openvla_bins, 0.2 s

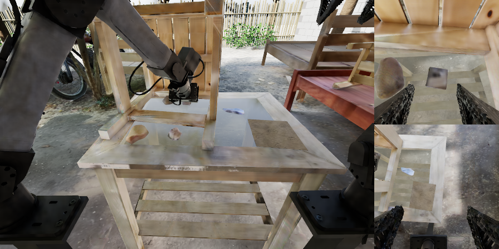R 353 -243 377, 0 52 85, 100 0 0, 94. L -7 -108 693, 9 16 98, 99 5 -10, 64. Camera 304, -1 -85 -52

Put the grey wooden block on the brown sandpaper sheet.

128 128 128 128 128 128 255 131 125 143 131 126 124 174
